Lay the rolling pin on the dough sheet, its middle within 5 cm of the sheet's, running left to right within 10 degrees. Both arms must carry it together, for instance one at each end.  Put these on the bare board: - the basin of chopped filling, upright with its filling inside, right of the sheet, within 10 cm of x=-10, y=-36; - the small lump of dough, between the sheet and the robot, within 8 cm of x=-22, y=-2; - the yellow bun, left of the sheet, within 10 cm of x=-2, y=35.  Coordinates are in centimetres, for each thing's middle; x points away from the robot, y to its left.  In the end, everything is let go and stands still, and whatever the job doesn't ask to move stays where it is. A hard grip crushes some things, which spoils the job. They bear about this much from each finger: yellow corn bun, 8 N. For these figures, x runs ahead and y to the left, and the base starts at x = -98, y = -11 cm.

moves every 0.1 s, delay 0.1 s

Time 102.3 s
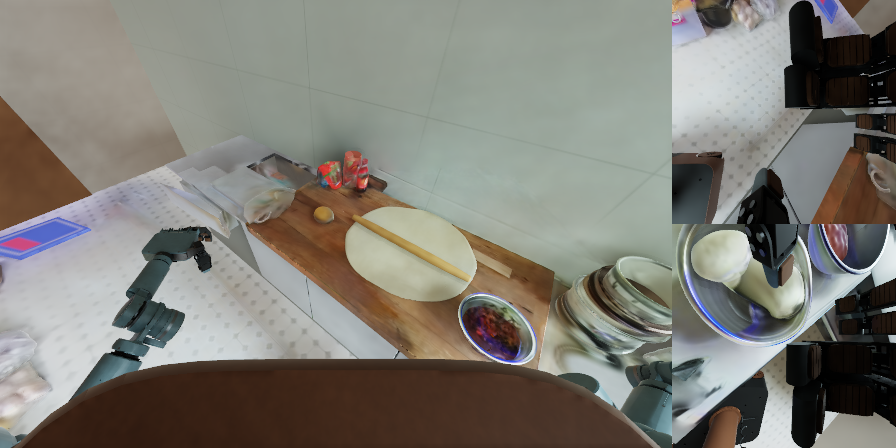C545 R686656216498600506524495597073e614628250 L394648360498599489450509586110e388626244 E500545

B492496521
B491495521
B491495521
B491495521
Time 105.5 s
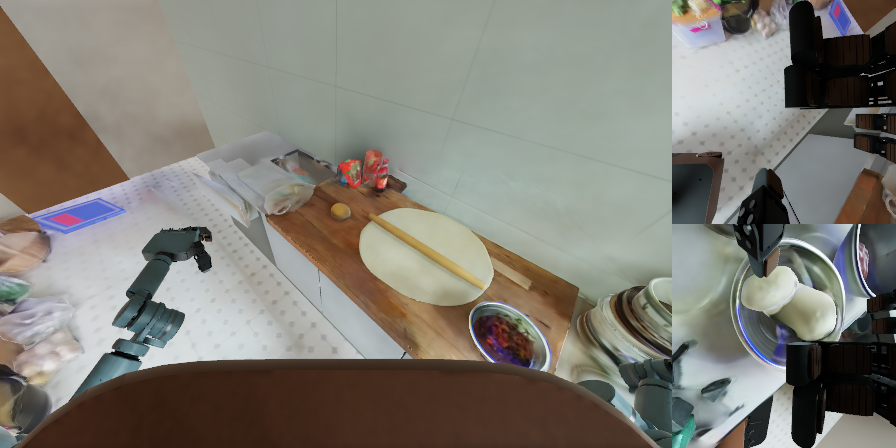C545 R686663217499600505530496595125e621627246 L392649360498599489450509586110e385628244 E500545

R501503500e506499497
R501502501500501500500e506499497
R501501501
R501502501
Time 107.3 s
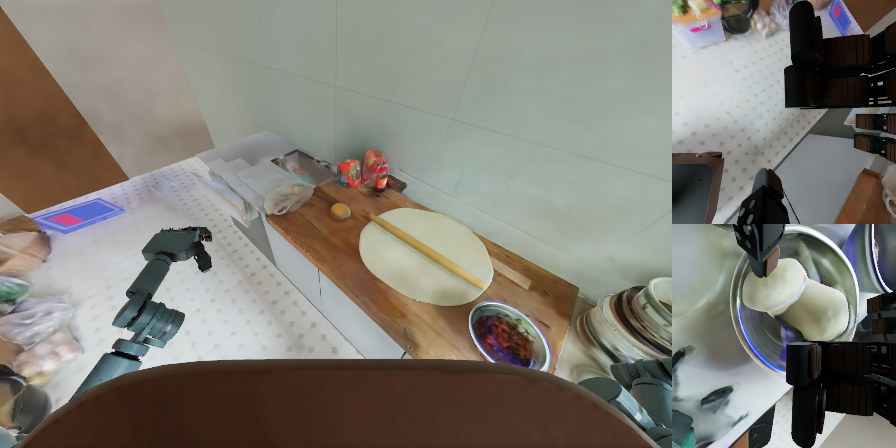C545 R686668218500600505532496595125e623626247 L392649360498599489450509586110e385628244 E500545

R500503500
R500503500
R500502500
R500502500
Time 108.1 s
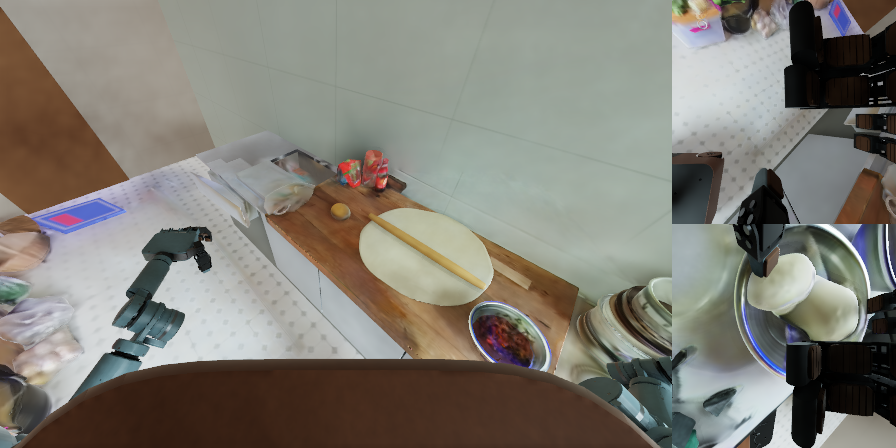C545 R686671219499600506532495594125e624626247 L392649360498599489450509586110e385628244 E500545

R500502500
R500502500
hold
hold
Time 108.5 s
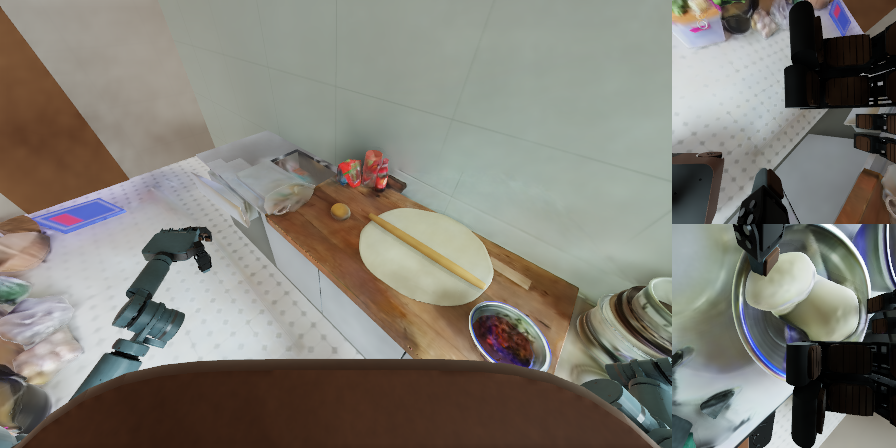C545 R686671218499600505532495595125e624626247 L392649360498599489450509586110e385628244 E500545

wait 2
R500502499
R500503499
R500502500
R500502500
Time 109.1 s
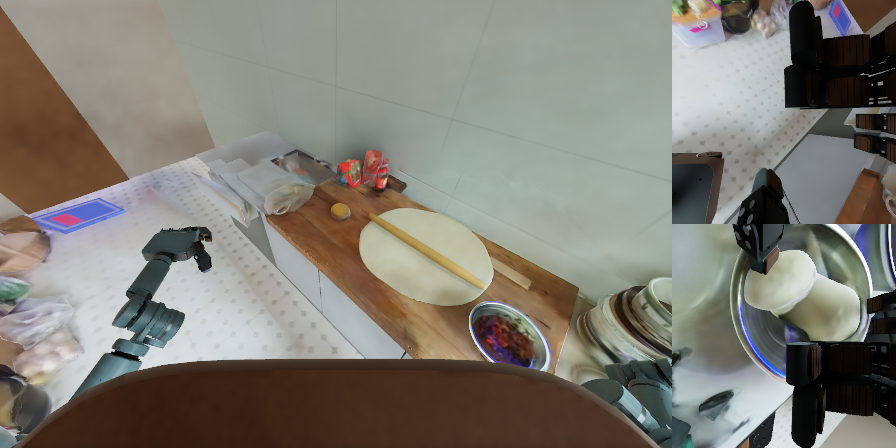C545 R686672218499600505532495595125e625626247 L392649360498599489450509586110e385628244 E500545

R500503500
R500503500
R500503500
R500503499
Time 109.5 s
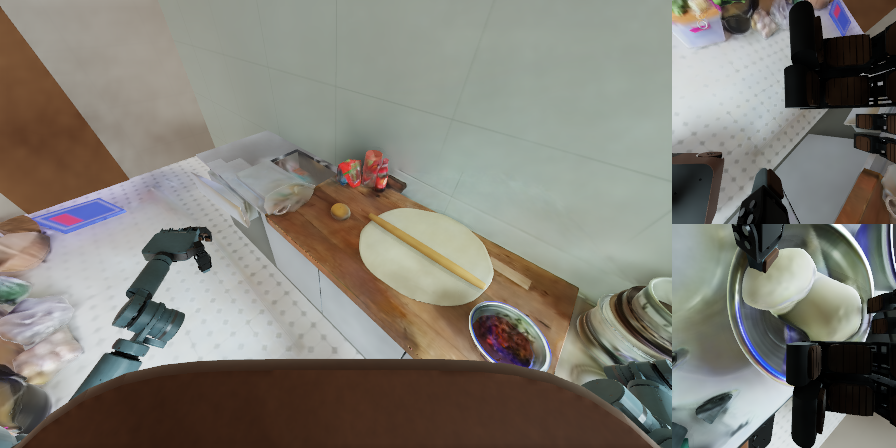C545 R686673218499600505532496595125e625626247 L392649360498599489450509586110e385628244 E500545

R500503499
hold
R499500500499500500495
R499500499498500501495
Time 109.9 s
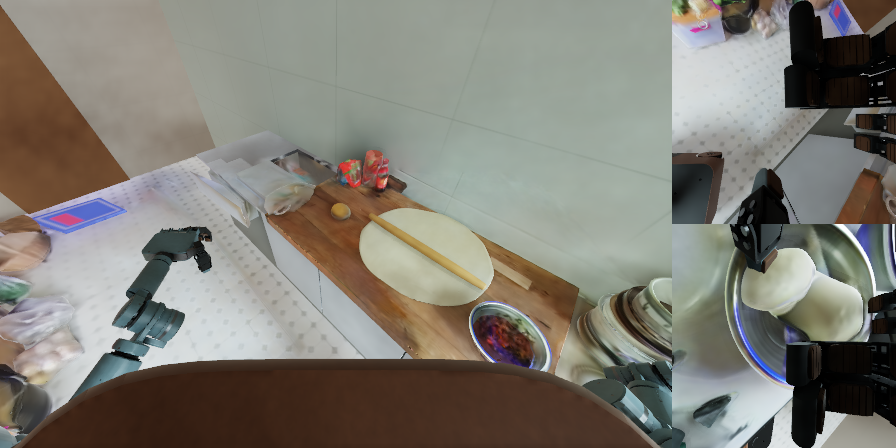C545 R686673217500600505532496595125e625626247 L392649360498599489450509586110e385628244 E500545

R499500499498500501491
R499500499498500501491
R499500499497500501491
R499500500497500501492
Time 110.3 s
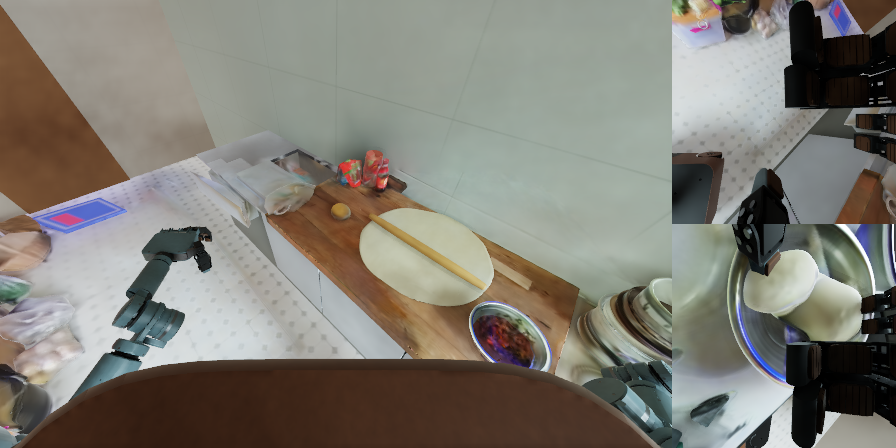C545 R686673217498600502532499595111e626625247 L392649360498599489450509586110e385628244 E500545

R499501500498500501491
R500501500497500501495
R500500501497500501494
R500500501498500501495
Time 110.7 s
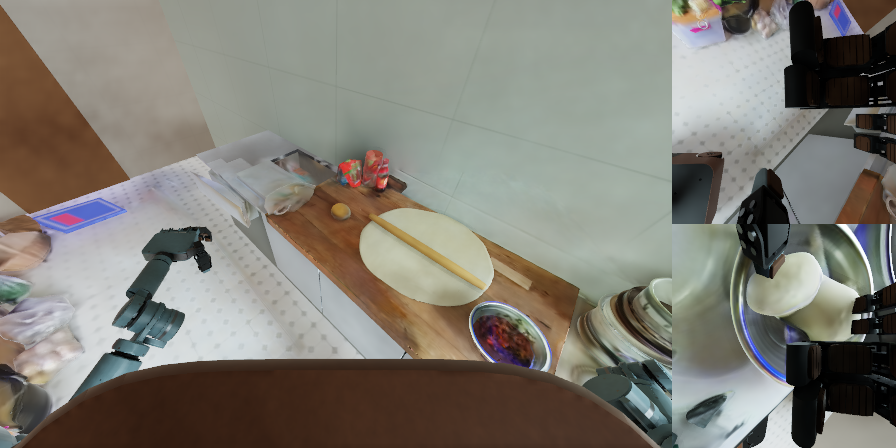C545 R686673217497600498532503595095e627624248 L392649360498599489450509586110e385628244 E500545

R500500501498500501493
R500500501497500501494
hold
hold
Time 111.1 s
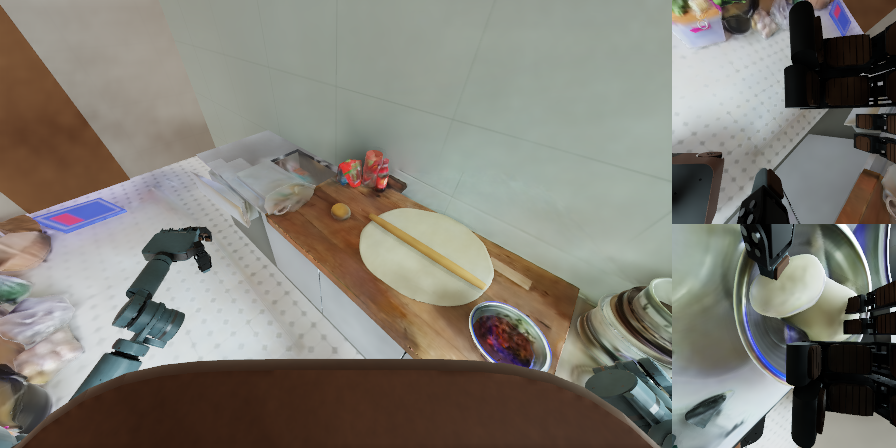C545 R686673217495600494532507594084e629623250 L392649360498599489450509586110e385628244 E500545

hold
hold
R500500500499500500495
R500499501499500500495
R500499500499500500491
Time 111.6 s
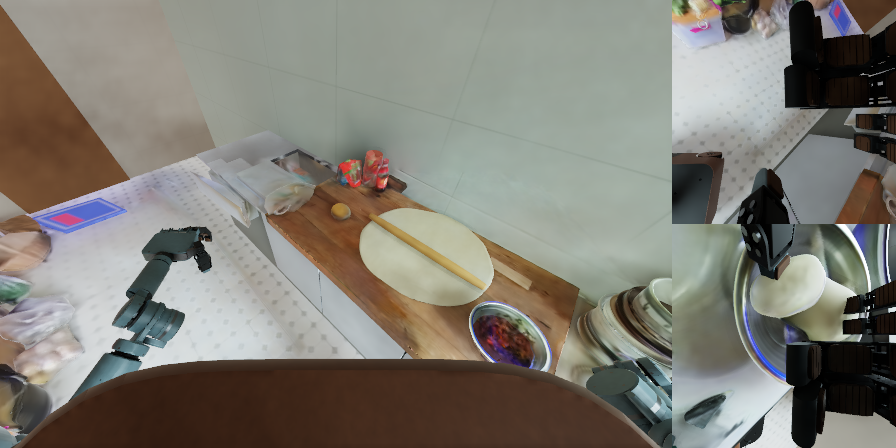C545 R686673217495600494532508594081e630623250 L392649360498599489450509586110e385628244 E500545

R499499498498500500491
R499500498498500500494
R499500499
R499500499499500500491
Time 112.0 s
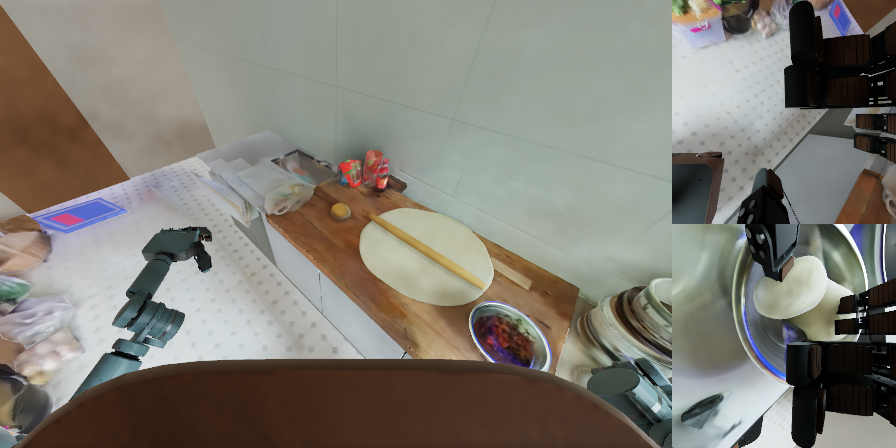C545 R685673217495600492532509594067e630623250 L392649360498599489450509586110e385628244 E500545

R500500500499500500491
R500500500500500501493
R500500500500500500495
hold
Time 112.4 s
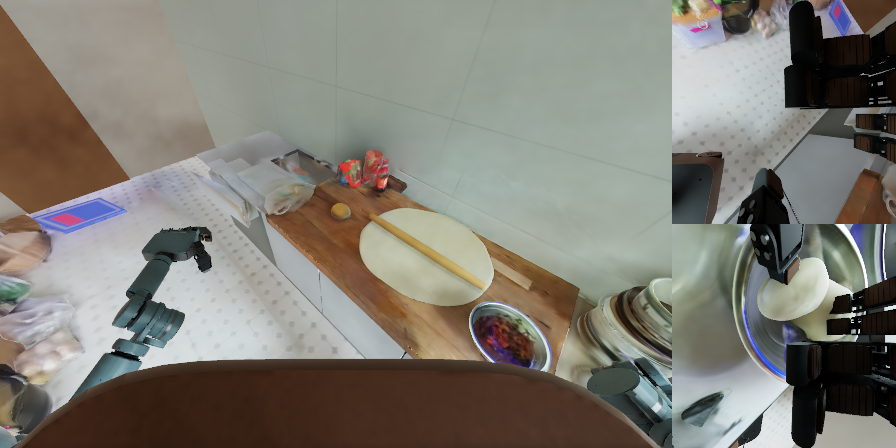C545 R685673217495599491532510594051e630623250 L392649360498599489450509586110e385628244 E500545

hold
hold
hold
R500501500499500501495
R500501501498499501495
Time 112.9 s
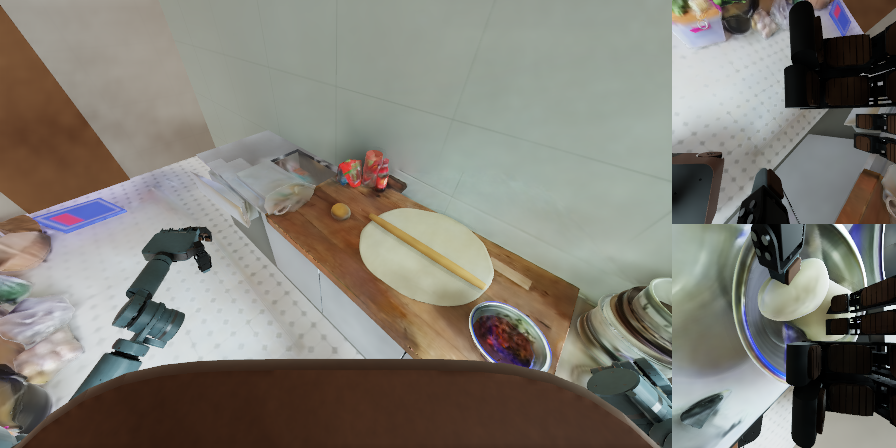C545 R685673217495599491532510594048e630623250 L392649360498599489450509586110e385628244 E500545

R500501501498499501491
R500502500497500501492
R500502501497500501492
R500502501498500502494
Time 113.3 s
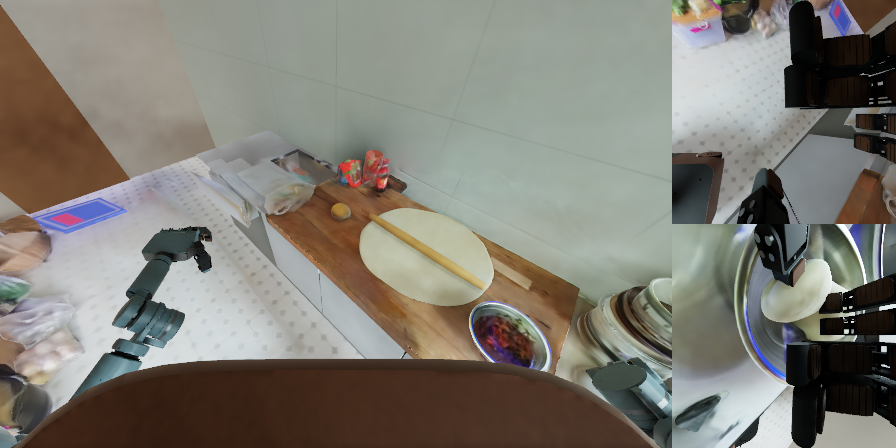C545 R685673217494599487531514594033e632621251 L392649360498599489450509586110e385628244 E500545

R500502501498500501491
R500503502499500501491
R500501502499500501494
R500498501
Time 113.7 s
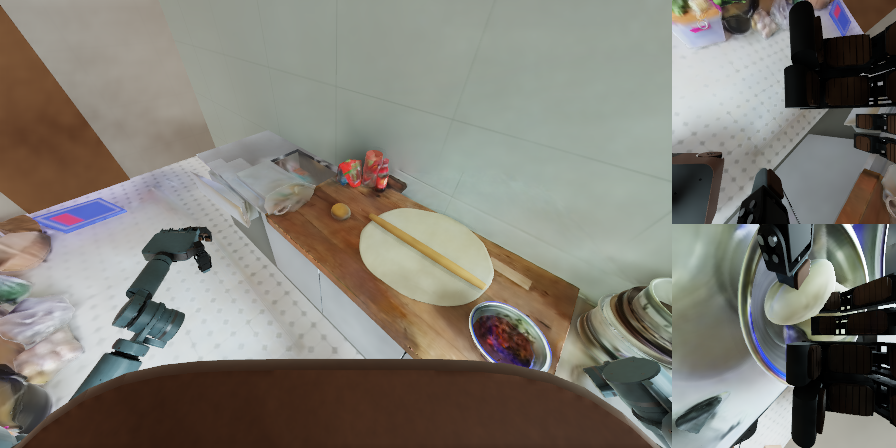C545 R685674218493599486532516594020e635619253 L392649360498599489450509586110e385628244 E500545

R500493500
R499488499
R499487498
R499488499
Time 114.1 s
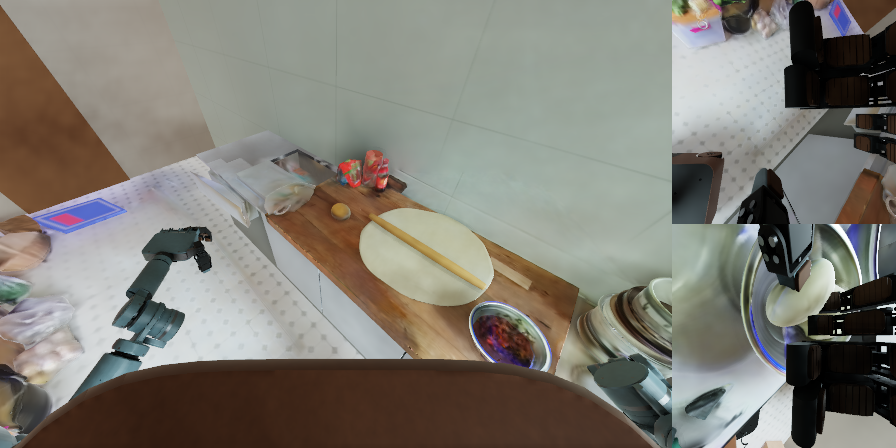C545 R685671218492599487532515593017e632621252 L392649360498599489450509586110e385628244 E500545

R499488499
R500487499
R500487499
R500487499
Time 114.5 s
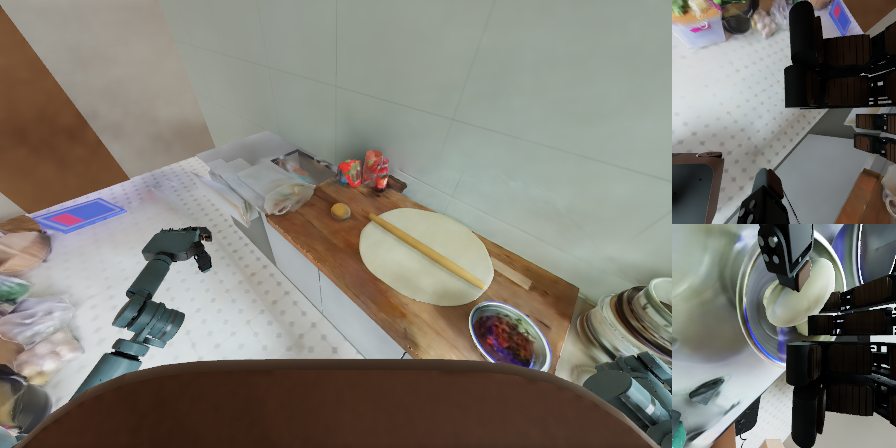C545 R684665218492599487532515594017e629623249 L392649360498599489450509586110e385628244 E500545

R499487499
R500491499
R501497500
hold
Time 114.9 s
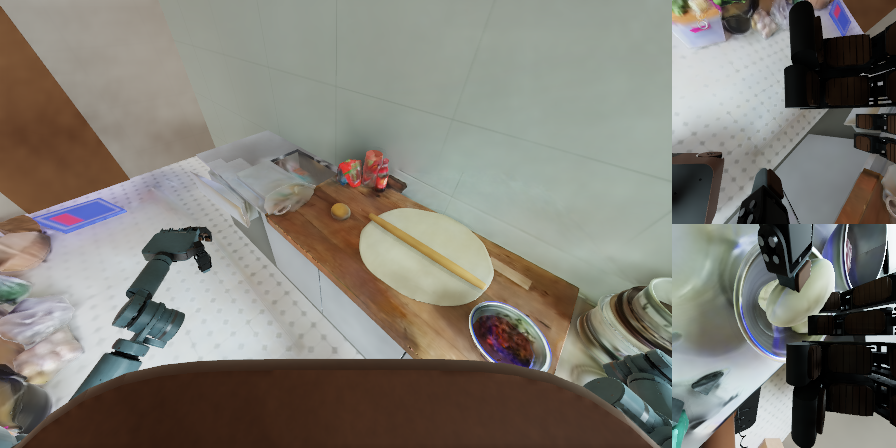C545 R684660217492599487532515594017e627624248 L392649360498599489450509586110e385628244 E500545

hold
hold
R502499501499498500500e499501499
R506495505499495499500e497502497
R511490511498491497500e495503496
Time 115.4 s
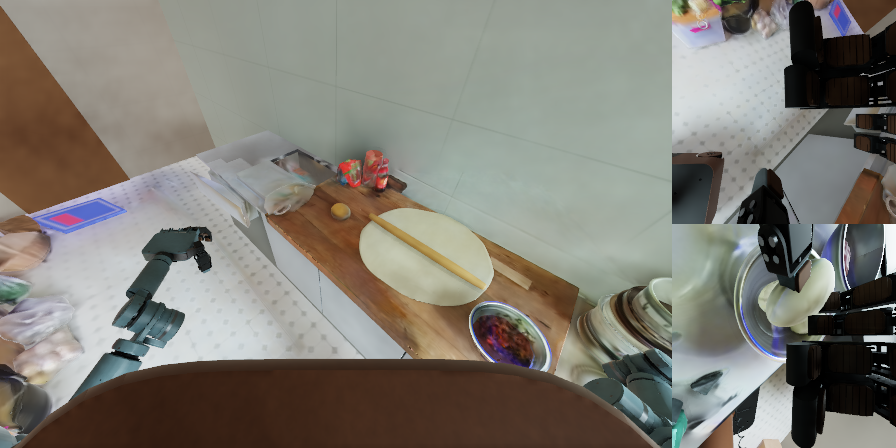C545 R685659218493599486530516594017e627625247 L392649360498599489450509586110e385628244 E500545

R514486518497486495500e491504494
R514484526497482495500e488505492
R512482536497478496500e487506491
R508482546498474496500e484506490
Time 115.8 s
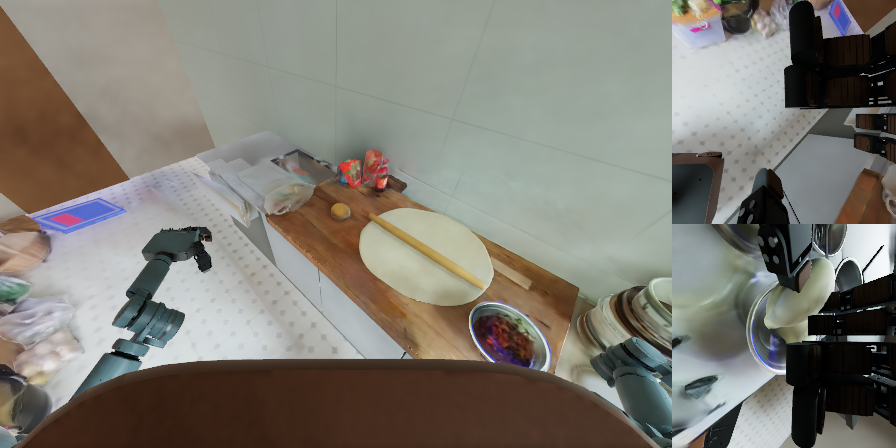C545 R690653228503598482508518598017e623626245 L392649360498599489450509586110e385628244 E500545

R499484554498472497500e482506490
R488487560499470498500e481505489
R477491564500469500500e479505489
R466494565500469502500e478504489
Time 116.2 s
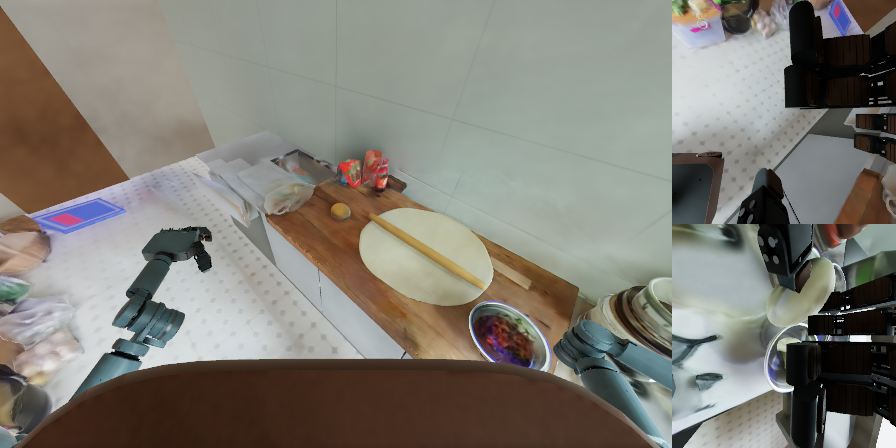C545 R688646252514598484466520592017e615629240 L392649360498599489450509586110e385628244 E500545

R456496562501470504500e478503489
R449498556501471505500e478502489
R445498550502473505500e478502489
R444498540502476506500e480501490
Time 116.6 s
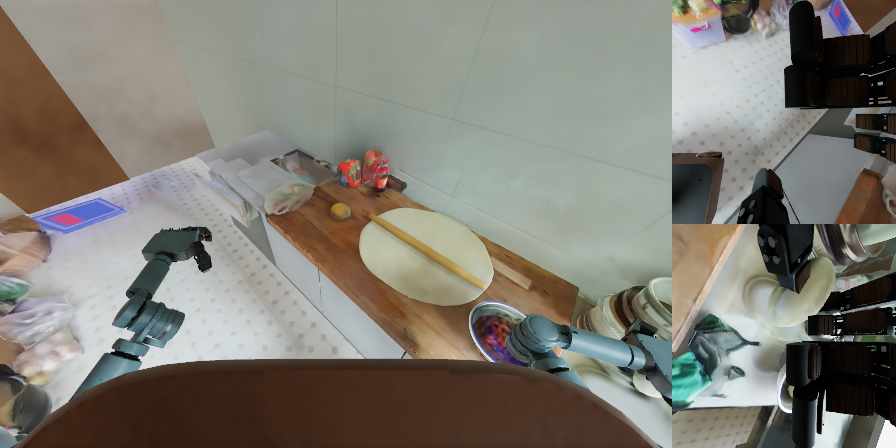C545 R668644278513599492428515568017e606630235 L392649360498599489450509586110e385628244 E500545

R447498532502479507500e482500491
R457498524502483506500e485500493
R468498516502488504500e489500495
R481499508501494502500e494500498
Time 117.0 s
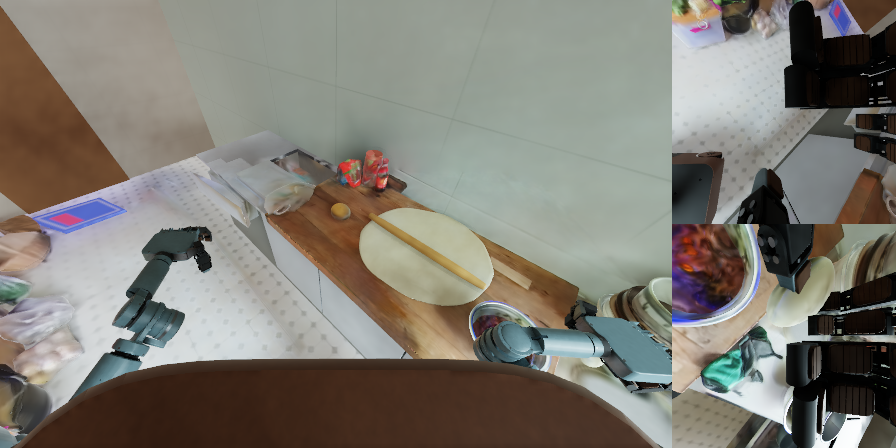C545 R647642291506600498410506544017e599630232 L392649360498599489450509586110e385628244 E500545

R494501503e498500500
hold
hold
hold
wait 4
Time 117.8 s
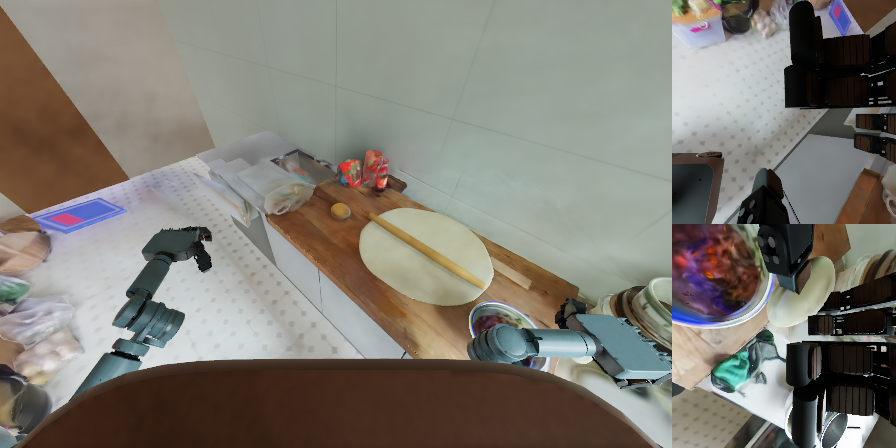C545 R644642293505600499409505540016e597630231 L392649360498599489450509586111e385628244 E500545

R495501509500496500500e499500501
R480503534501487499500e497500506
R457507561502475498500e495500512
R431511580503465497500e493499516
R405515587503458498500e490498520
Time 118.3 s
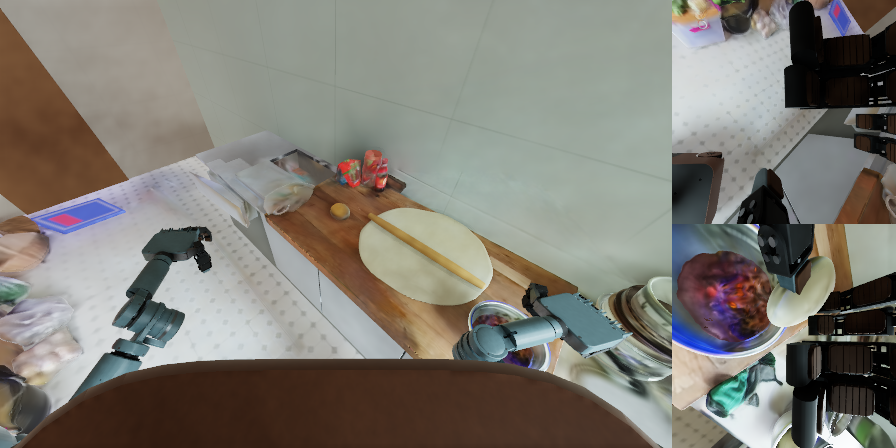C545 R630645312507600503401507513016e595629235 L392649360498599489450509586111e385628244 E500545

R384519580501454498500e488497522
R371523563500453498500e487496523
R370528541498456498500e487495521
R384531521497461497500e487495520
